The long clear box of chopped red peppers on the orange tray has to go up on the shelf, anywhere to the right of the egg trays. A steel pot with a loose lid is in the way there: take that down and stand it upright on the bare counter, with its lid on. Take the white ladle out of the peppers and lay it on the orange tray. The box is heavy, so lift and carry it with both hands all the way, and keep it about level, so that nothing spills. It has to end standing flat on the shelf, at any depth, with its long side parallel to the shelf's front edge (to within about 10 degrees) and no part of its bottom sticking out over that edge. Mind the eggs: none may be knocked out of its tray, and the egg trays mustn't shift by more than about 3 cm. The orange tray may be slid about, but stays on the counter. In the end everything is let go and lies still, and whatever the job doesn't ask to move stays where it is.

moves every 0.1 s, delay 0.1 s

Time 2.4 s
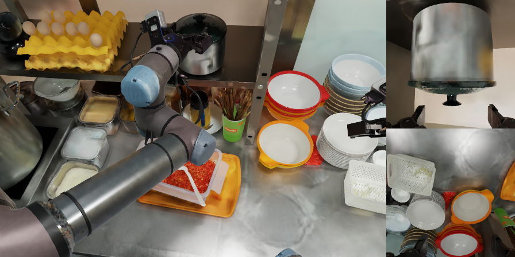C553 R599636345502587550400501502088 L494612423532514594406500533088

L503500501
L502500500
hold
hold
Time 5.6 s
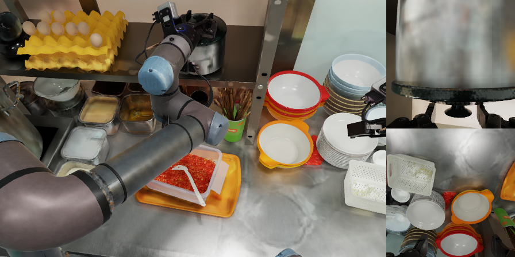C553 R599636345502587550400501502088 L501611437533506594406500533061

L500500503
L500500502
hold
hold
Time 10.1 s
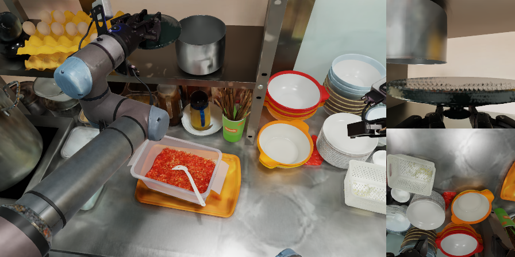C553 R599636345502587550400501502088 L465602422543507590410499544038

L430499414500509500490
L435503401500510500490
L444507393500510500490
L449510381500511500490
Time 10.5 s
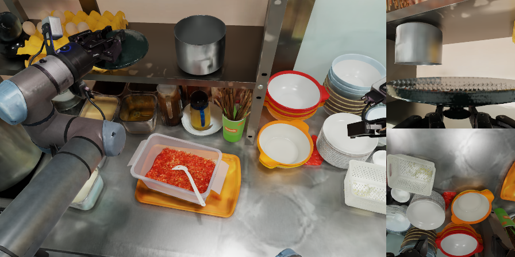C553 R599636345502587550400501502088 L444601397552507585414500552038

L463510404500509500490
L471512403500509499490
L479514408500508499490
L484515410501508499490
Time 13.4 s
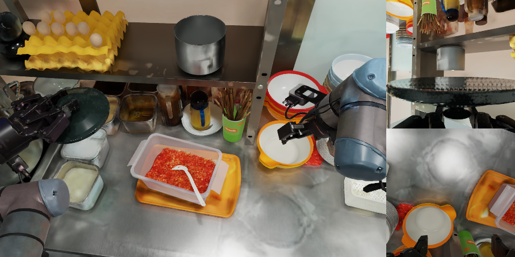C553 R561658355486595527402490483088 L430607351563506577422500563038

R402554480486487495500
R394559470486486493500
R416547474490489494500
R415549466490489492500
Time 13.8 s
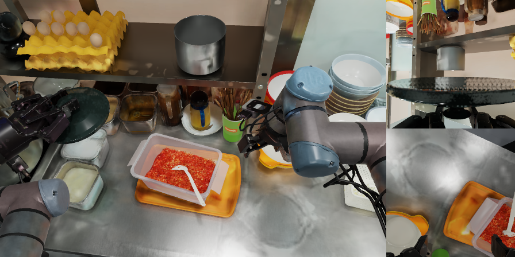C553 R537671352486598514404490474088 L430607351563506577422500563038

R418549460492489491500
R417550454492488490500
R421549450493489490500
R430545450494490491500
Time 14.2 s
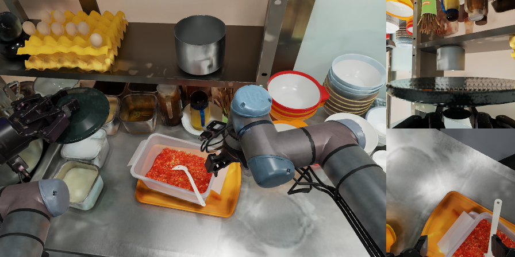C553 R517683344492600505406494465088 L430607351563506577422500563038

R443538456496491492500
R459528466497493494500
R474519477499496496500
R486511487499498498500
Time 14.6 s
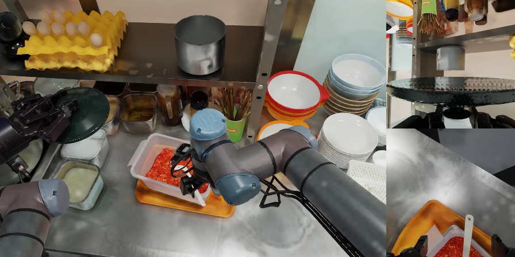C553 R502692334498600500409499458088 L430607351563506577422500563038

R493506493
R497503497
R498502498
R499502499
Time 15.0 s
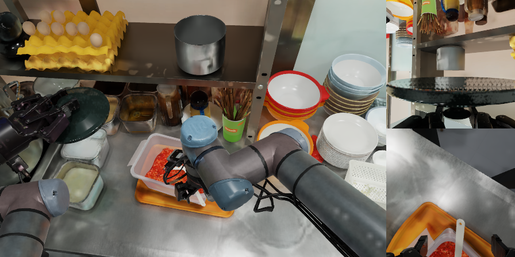C553 R499694332500600500410500457088 L430607351563506577422500563038

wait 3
R500504499500500500460
R500507499500500500460
R500509499500500500460
R500510499
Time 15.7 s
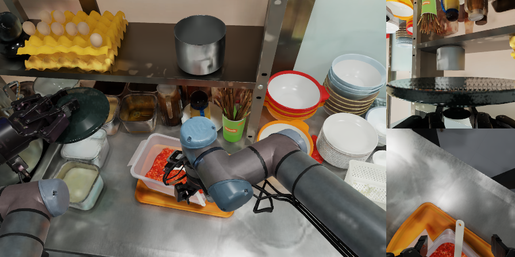C553 R499695331500600500410500457078 L430607351563506577422500563038

R500511499500500500461
R500510499500500500476
R500509499500500500490
R500508499500500500492
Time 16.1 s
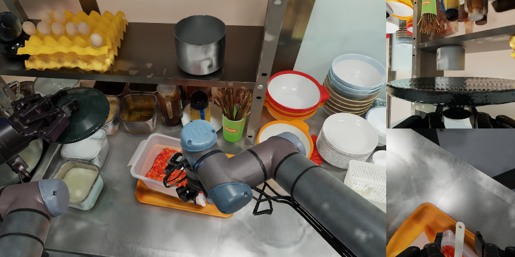C553 R499697331500600500410500457045 L430607351563506577422500563038

R500507499
R500507499
R500506499
R500506499
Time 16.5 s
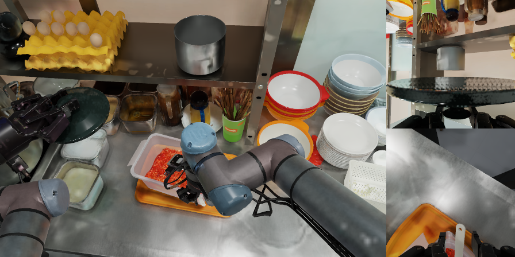C553 R499699331500600500410500457039 L430607351563506577422500563038

R500505500
R500505500
R500504500
R500504500
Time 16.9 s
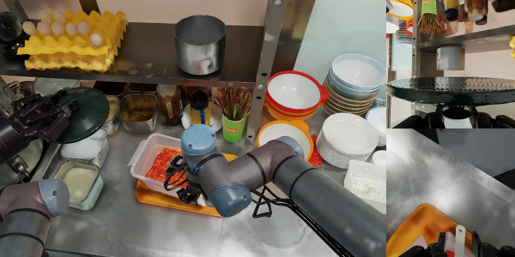C553 R499700331500600500410500457039 L430607351563506577422500563038

R500504500
R500504499
R500504499
R500504499
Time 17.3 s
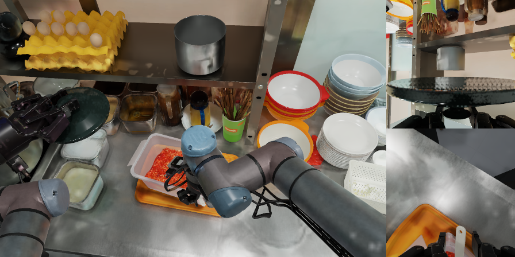C553 R499701331500600500410500457039 L430607351563506577422500563038

R500504499
R500504500
R500504500
R500503500
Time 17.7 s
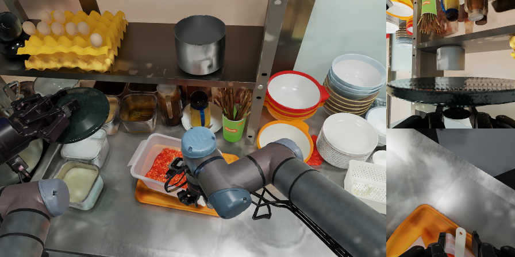C553 R499702331500600500410500457039 L430607351563506577422500563038

hold
hold
hold
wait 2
R500500500500500500461
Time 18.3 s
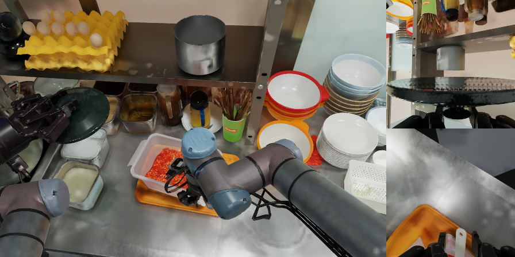C553 R499703331500600500410500457039 L430607351563506577422500563038

R500500500500500500461
R500500500500500500461
hold
R500499500500500500470
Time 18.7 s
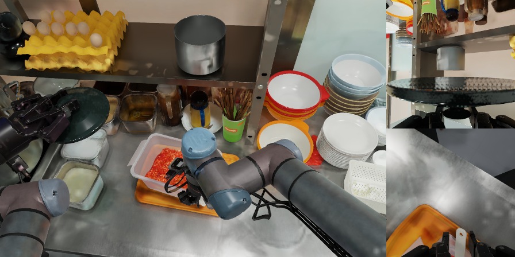C553 R499703331500600500410500457023 L430607351563506577422500563038

R500499500500500500485
R500499500500500500486
R500499500500500500486
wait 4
R499496500505499502490
R499492500510499505490
R499487500517498508490
R499483499522498511490
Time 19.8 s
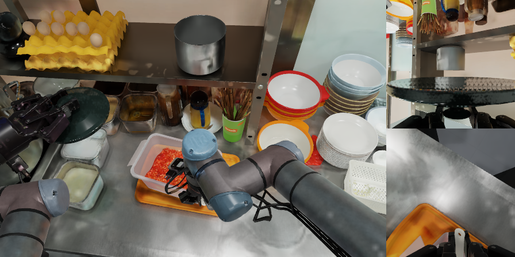C553 R499702330498600504410500457014 L430607351563506577422500563038

R502479499525499513490
R504476499527500514490
R510478499522504511490
R515481499517506509490
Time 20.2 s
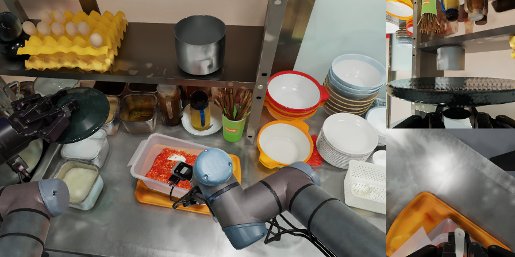C553 R499697330489597523410500456014 L430607351563506577422500563038

R519484500512509506490
R521487500508510505490
R522488501507511504490
R523490501504512503490
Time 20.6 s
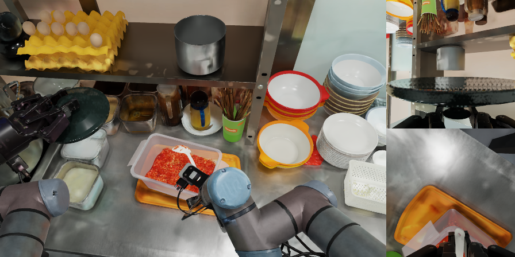C553 R503693330485593535408499462014 L430607351563506577422500563038

R524491501503512502490
R524492501502512501490
R525493500501512501490
R525493500500513501490
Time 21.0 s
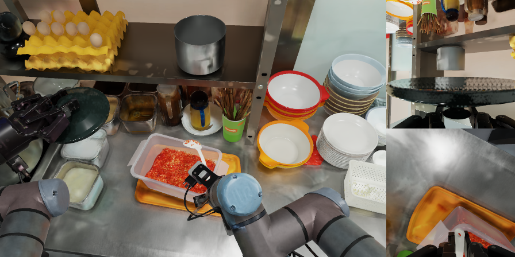C553 R508690330487591539404498471014 L430607351563506577422500563038

R520494500500511501490
R520494500500511501490
R521494500500511501490
R522494500500511501490
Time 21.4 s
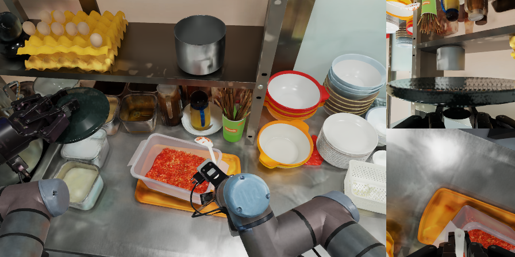C553 R513688330490591540402498480014 L430607351563506577422500563038

R524494500500512501490
R524494501500512500490
R520495501500510500490
R520495500500510500490
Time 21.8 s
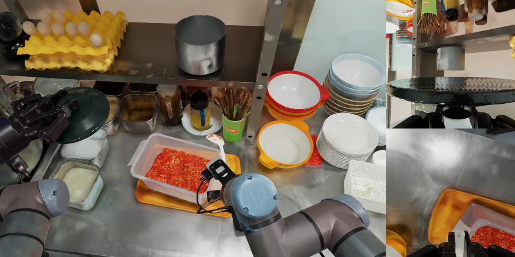C553 R518686330493591541401497489014 L430607351563506577422500563038

R519495500500509500490
R519495500500509501490
R518495500500509501490
R517496500500509501490
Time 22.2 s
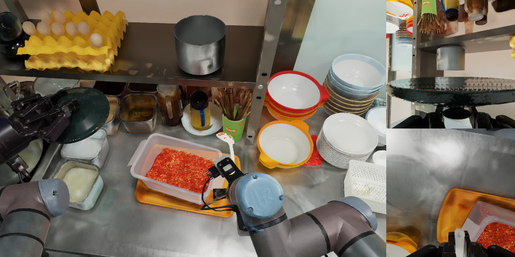C553 R523685330496591542400496497014 L430607351563506577422500563038

R515496500500508501490
R514497500500507500490
R513497500500507500490
R512498501500506500490
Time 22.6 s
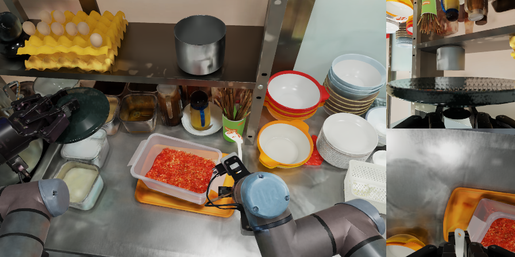C553 R526683330498591542400496504014 L430607351563506577422500563038

R509498501500505500490
R508498501500504500490
R507498501500504500490
R507498501500503500490
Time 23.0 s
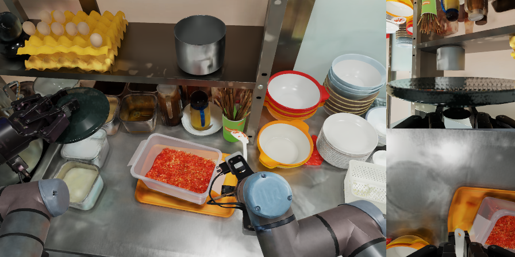C553 R529683330499591542400496508014 L430607351563506577422500563038

R507498501500503500490
R507498501500503500490
R507498501500503500490
R506498501500503500490
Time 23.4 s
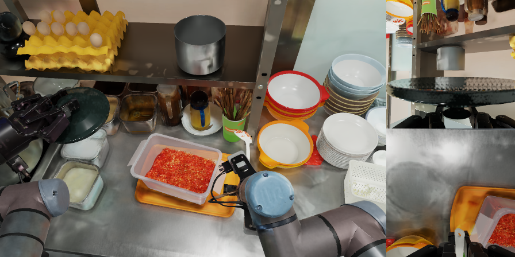C553 R530683330500591542401496510014 L430607351563506577422500563038

R506498501500503500490
R505498500
R505499500500503501490
R505499500
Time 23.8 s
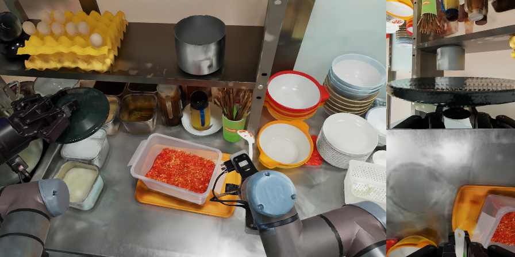C553 R531682330501591542401496512014 L430607351563506577422500563038

R505499501
R505499501500502500490
R505500500500502500490
R505500500
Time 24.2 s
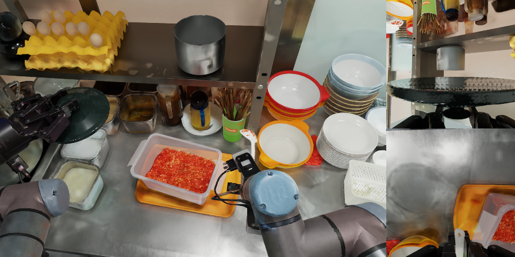C553 R532682330501591542401495514014 L430607351563506577422500563038

R505499500500503500490
R504500500
R503500500
R502500501
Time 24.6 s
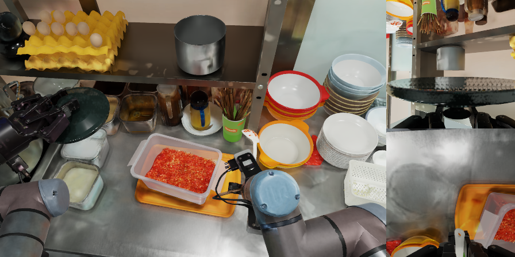C553 R533681329502591542401495516014 L430607351563506577422500563038

hold
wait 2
R500504503
R496514508
R491530514
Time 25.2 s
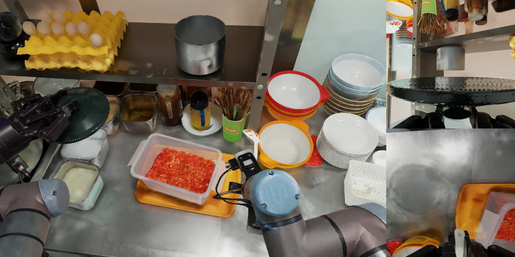C553 R533681330502591542402495517014 L430607351563506577422500563038

R485549519499500500490
R480567521
R477582520498500500490
R477591515497500500490
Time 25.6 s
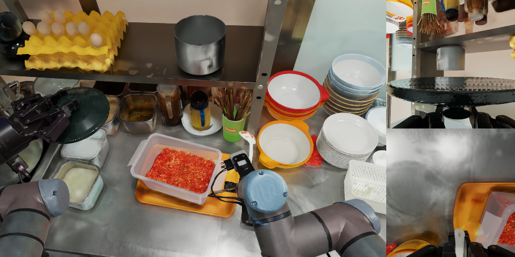C553 R531691334502591542402495517014 L430607351563506577422500563038

R478596507
R481593499
R485586493498500501490
R489572489
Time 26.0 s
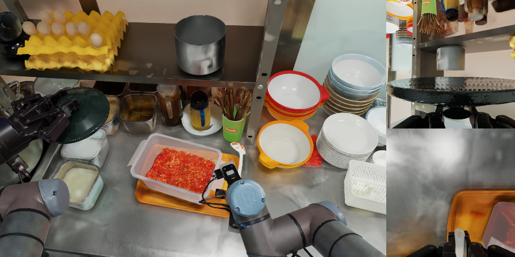C553 R525716337502592540402495517014 L430607351563506577422500563038

R492554489
R495535491
R497520493
R498511496
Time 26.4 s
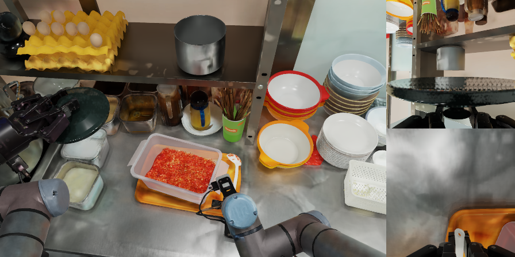C553 R523727336502592539402494517014 L430607351563506577422500563038

R499506497
R500503498
R500502498
R500501498
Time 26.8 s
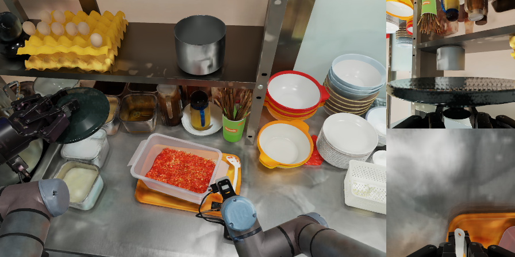C553 R523729335502592539402494517014 L430607351563506577422500563038

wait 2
R498503499
R497505500
R495506500499499500490
R495507501
R495506501
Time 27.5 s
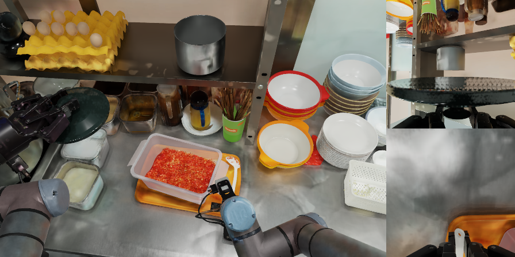C553 R522730335502592539402494517014 L430607351563506577422500563038

R495506502
R495505501500499500490
R495505501
R495504501
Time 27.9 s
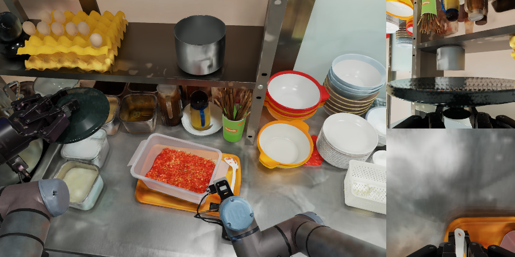C553 R521732335501592538402495517014 L430607351563506577422500563038

R496504501
R496503501500499500490
R497503501
R497503501
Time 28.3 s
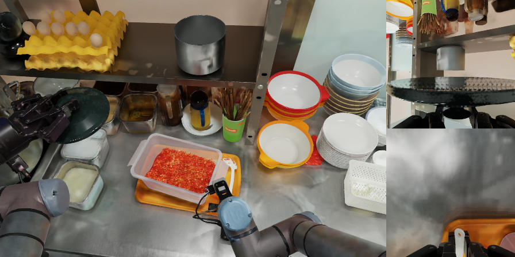C553 R520733335501592538401495516014 L430607351563506577422500563038

R497503501
R497503501500498500490
R496503501
R496503501
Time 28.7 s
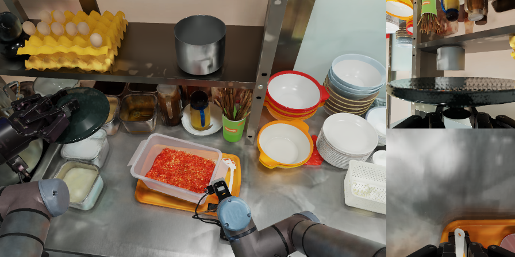C553 R520733336501592538401495515014 L430607351563506577422500563038

R496503501
R496503501
R497503501
R498502500
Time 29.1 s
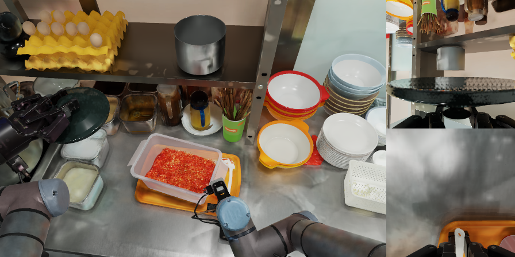C553 R519734336501592538401495515014 L430607351563506577422500563038

hold
hold
hold
R499500500500500500521
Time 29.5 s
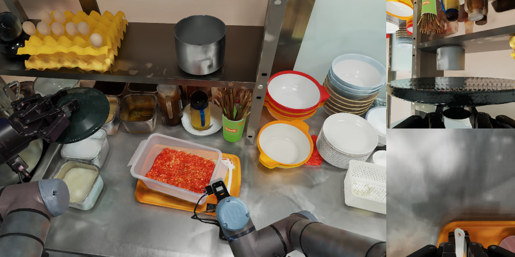C553 R519734336501592538401495515014 L430607351563506577422500563038

R499500500500500500521
R500500500500500500521
R500500500500500500521
R500483499501499500518
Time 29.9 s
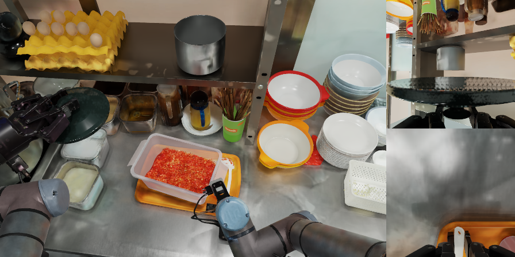C553 R519734336501592538401495514032 L430607351563506577422500563038

R500466497
R500444494503498500500
R500427492504497500500
R499416494506495500500
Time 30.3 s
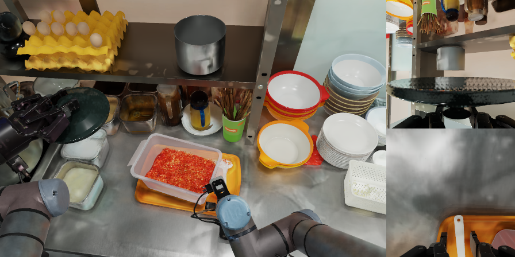C553 R519728335500592539401494514035 L430607351563506577422500563038

R497410496508493501500
R498430498507494501500
R495430506508493501500
R492429514510493501500
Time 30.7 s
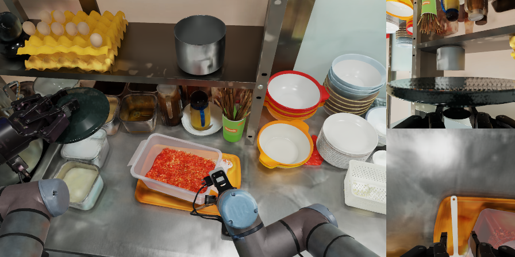C553 R518708335498590544401494509035 L430607351563506577422500563038

R486426527511492501500
R483424538512491501500
R479426548513490501500
R477429555513490501500
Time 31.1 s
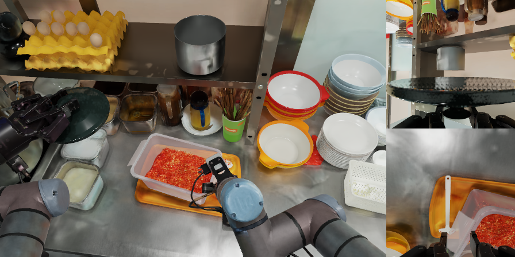C553 R515691340494586551400492502035 L430607351563506577422500563038

R483447544510492500500
R482448548510492501500
R481448550510492501500
R478443556512491501500
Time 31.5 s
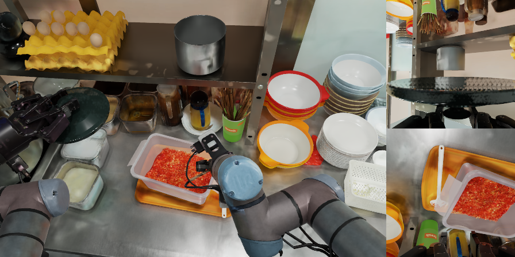C553 R511677352490580559401492493035 L430607351563506577422500563038

R477439561513490501500
R475437564513490501500
R481451549510492501500
R481450550510492501500
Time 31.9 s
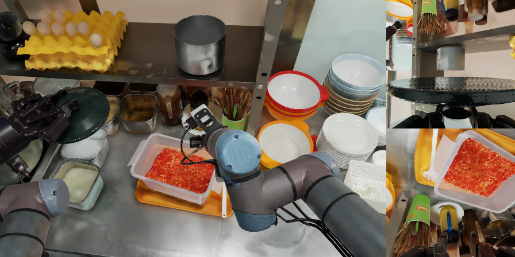C553 R505661368484573566402493484035 L430607351563506577422500563038

R481449551510492501500
R479444556511491501500
R477439561512491501500
R476437563513490501500
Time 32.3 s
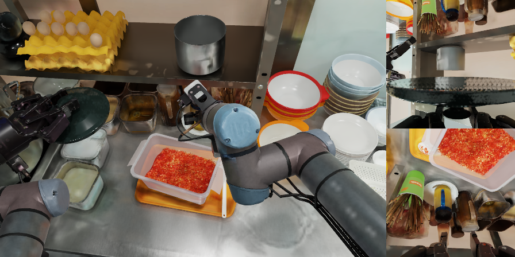C553 R501651378479568570403494477035 L430607351563506577422500563038

R482451549510493501500
R481451549511492501500
R481449551511492501500
R479445555512491501500
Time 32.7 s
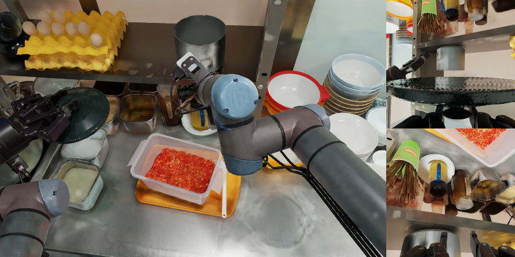C553 R496637392474561575405495470035 L430607351563506577422500563038

R478441559512491501500
R480447553511492500500
R483454546509493500500
R488468532507495500500
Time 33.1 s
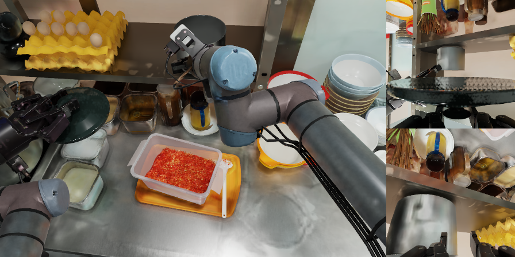C553 R491624405468554578407498463035 L430607351563506577422500563038

R493479521504497500500
R497489512
R499494506
R500497503
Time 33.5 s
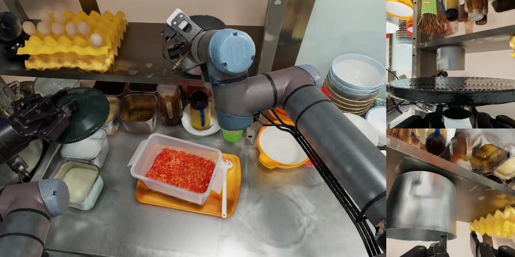C553 R489618411465550579408500460035 L430607351563506577422500563038

R501499502
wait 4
R498500506
R495500511
R493501516
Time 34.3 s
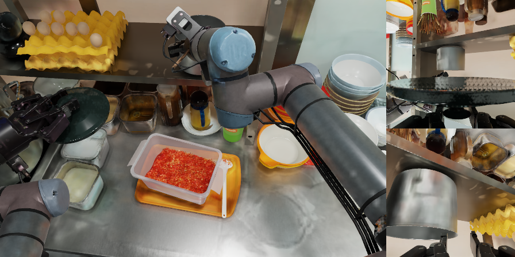C553 R489618412465550579409500460035 L430607351563506577422500563038

R491501519
R491501518
R491502519
R490503519
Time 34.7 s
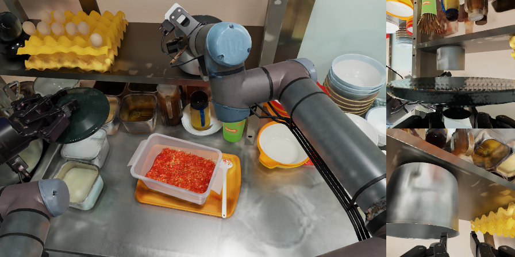C553 R487618416465550579408500460035 L430607351563506577422500563038

R490504519
R490505519
R490505518
R491505516
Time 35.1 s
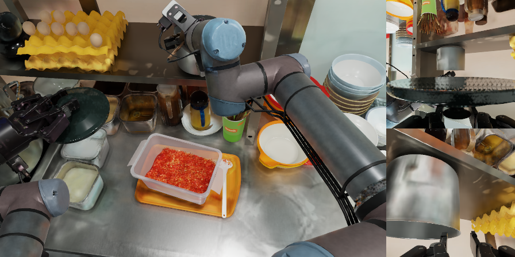C553 R485619421465550579409500460035 L430607351563506577422500563038

R492504515
R492504513
R494503511
R494504509
